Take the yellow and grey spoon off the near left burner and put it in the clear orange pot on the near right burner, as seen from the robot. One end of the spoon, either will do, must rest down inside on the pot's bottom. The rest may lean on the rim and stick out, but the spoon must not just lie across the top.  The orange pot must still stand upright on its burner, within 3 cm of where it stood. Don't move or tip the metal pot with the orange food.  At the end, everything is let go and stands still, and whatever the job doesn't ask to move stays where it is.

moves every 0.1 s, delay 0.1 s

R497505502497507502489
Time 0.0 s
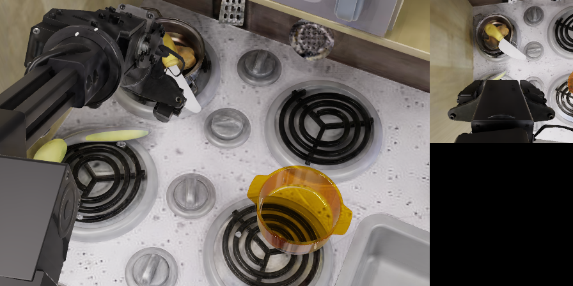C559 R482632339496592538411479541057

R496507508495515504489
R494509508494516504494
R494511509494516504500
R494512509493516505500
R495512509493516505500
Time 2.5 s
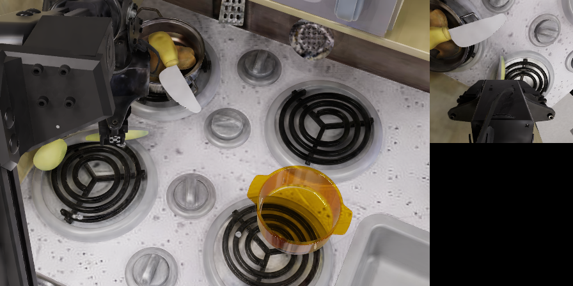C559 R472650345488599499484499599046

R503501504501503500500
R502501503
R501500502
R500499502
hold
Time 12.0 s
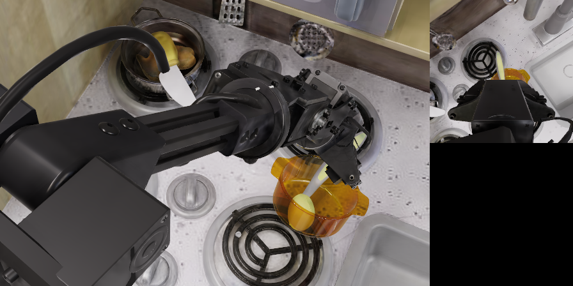C559 R525631326528590533446486583055

R500484500502500498500
R501495501
R500498500
R500498500
R501497501
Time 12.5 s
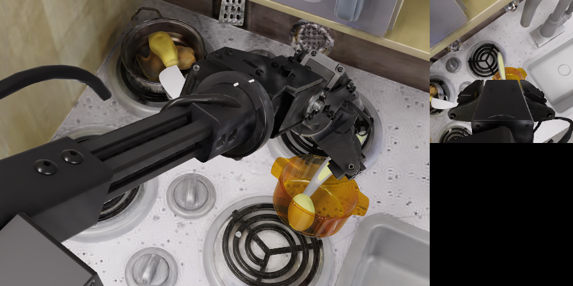C559 R525628325529589535446485583056

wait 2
R503506497495502505470
R506513494491505511470
R510515494490507513483
R509518493489507513500
R508518494490507513500
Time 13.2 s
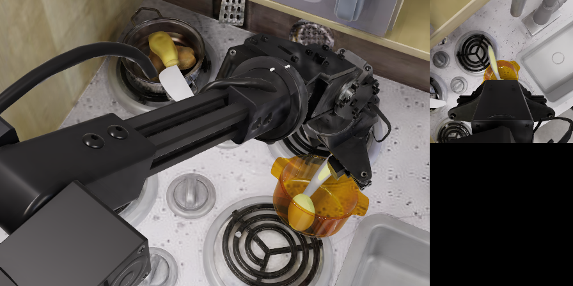C559 R528632322517597518453491588027

R508518494490507513500
R508518494490508513500
R506518495490508514500
R504511497494504508500
R503512498495504507500
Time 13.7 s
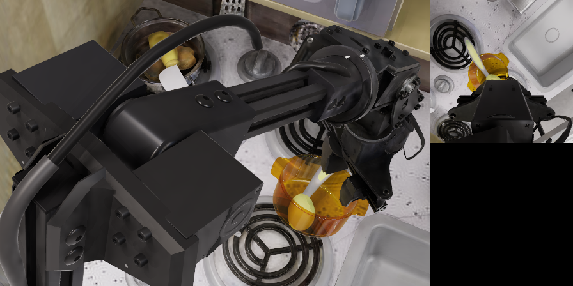C559 R530639320498600500464500593027

R502511497494505508500
R502512498494505508500
R501508499497503505500
R500507501498503504500
R500506500497504505500
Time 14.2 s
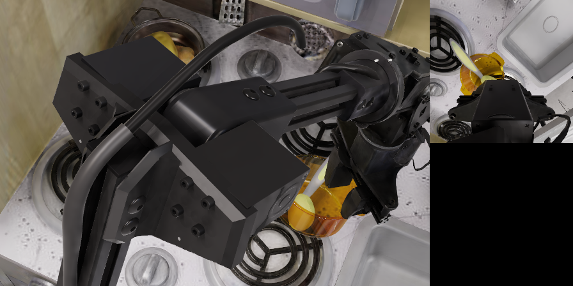C559 R531643318487599491469505595027

R500508500496504505500
R500509499496503505500
R499509499496503506500
R499506500498502504500
R501503501
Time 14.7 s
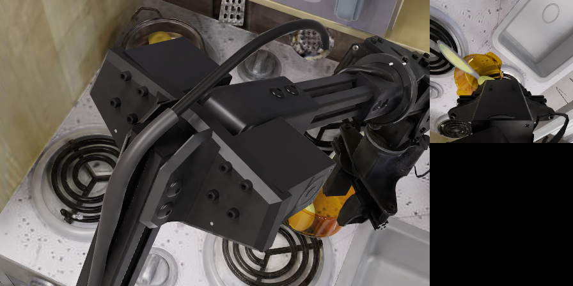C559 R531646318479596484472510596027

hold
hold
hold
hold
hold
hold
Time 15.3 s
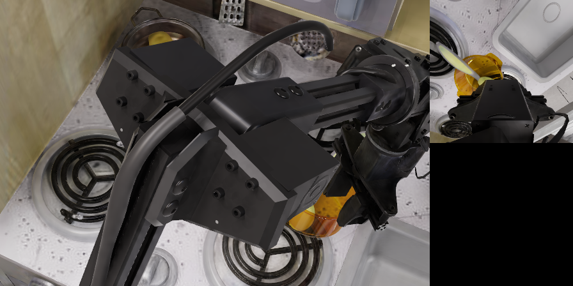C559 R531646318478596485473509596027

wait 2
R498505498
R497510497
R496511496
R496510496
R496509496
R497506497
R497506496
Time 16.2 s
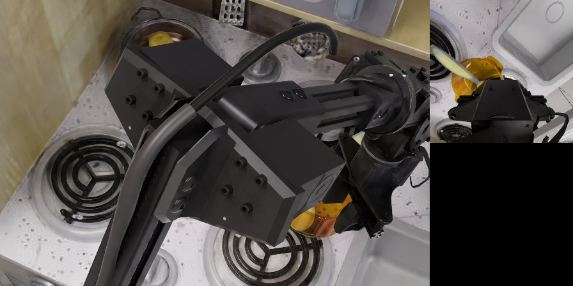C559 R530650317479597485473509596027

R497507497
R496508497
R497505497499500500474
R498502498499499500474
R498501498500499500489
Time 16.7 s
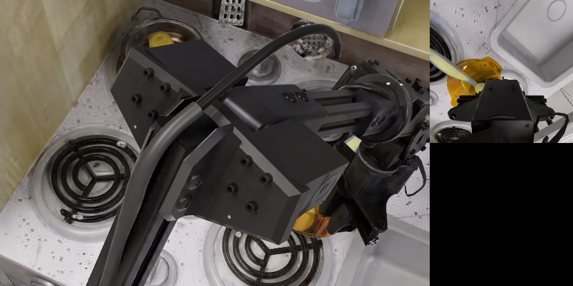C559 R530652317479597485473509596005

R499501499
R498502499
R499501499
hold
hold
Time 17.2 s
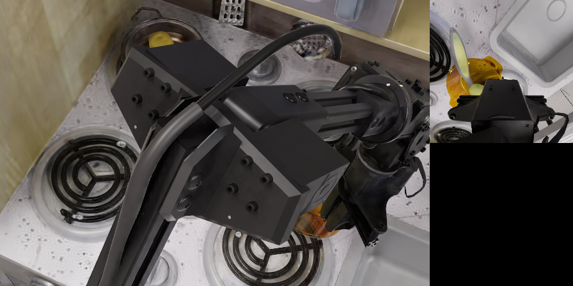C559 R530652317479597485473509596005

hold
hold
R497498497504500496497
R494496494508500491497
R489494491509500489497
R486494488509500490497
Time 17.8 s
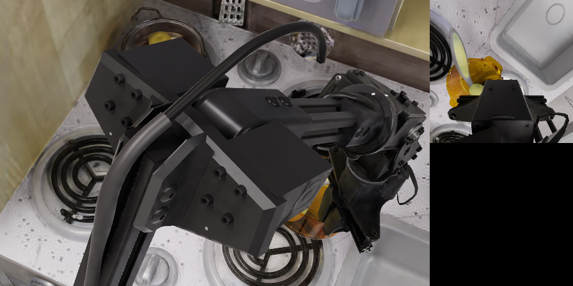C559 R528652315491599495475502597005

R490495492506500494497
R492497494504500496497
R494498494505500495497
R492499493504500496497
R493499494503500497497
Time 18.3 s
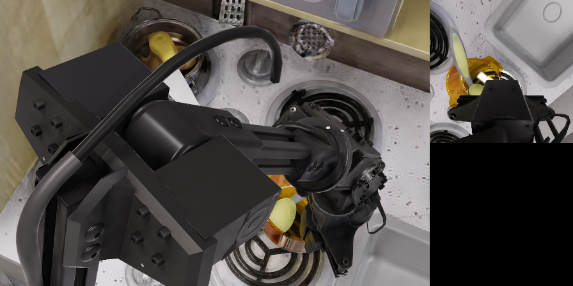C559 R524652311501600505475495597005

R495499496
R496499496502500499497
R495500495
R494501494501500499497
R496500497
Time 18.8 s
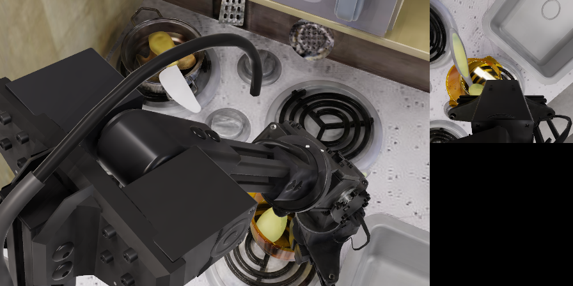C559 R522652308504600509474493596005

R499499499
hold
hold
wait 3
R500501500
hold
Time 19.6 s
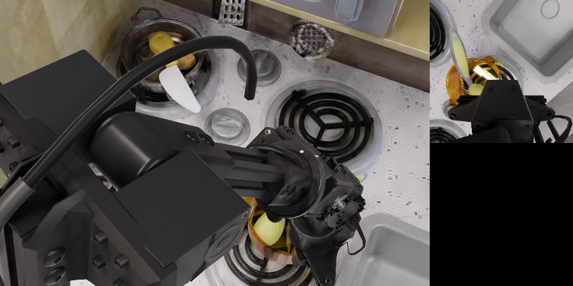C559 R521652308504600509474493596005

R499501500500500500517
R500501500500500500517
R500500500500500500512
hold
hold
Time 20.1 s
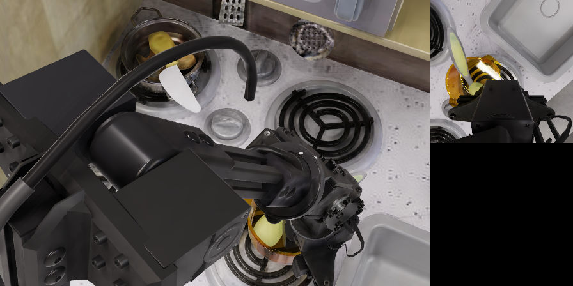C559 R521653308504600509474493596021

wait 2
R500489499
R501478499
R504464501
R508453505
R516448513502500497536
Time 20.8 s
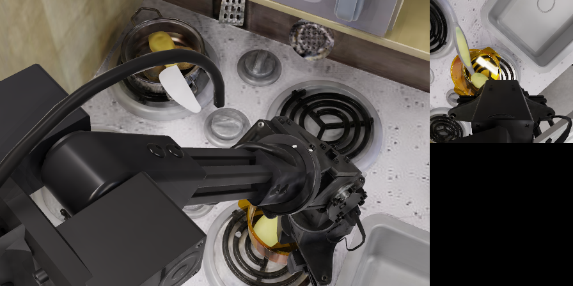C559 R520642307500600507474493596021

R521447518502500497536
R514468512501500497521
R507488505501501497500
R502498500
R501498500
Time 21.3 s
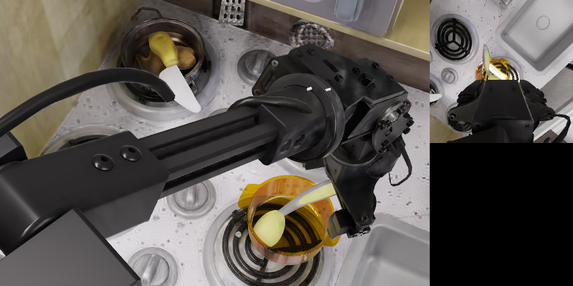C559 R524629312502600509474491596056

R501498500
R502498500
R501498500
hold
hold
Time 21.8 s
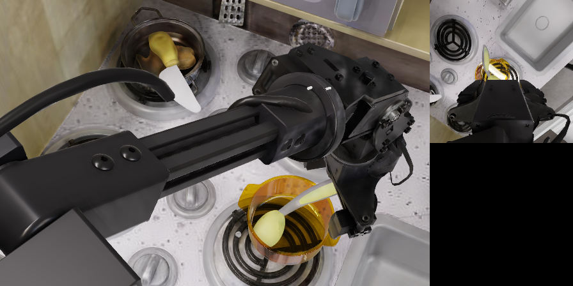C559 R525629312502600509474492596056

hold
hold
hold
hold
hold
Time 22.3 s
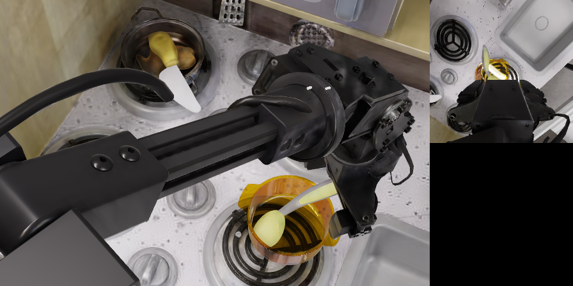C559 R525629312502600509474492596056

hold
hold
hold
hold
hold
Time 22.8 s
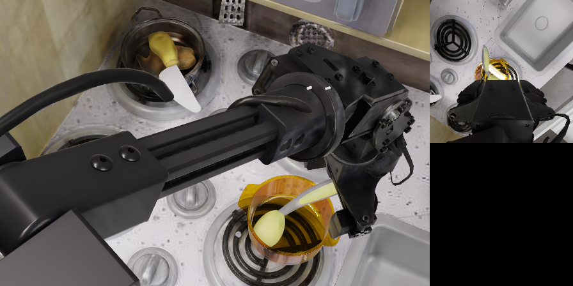C559 R525629312502600509474492596056

done
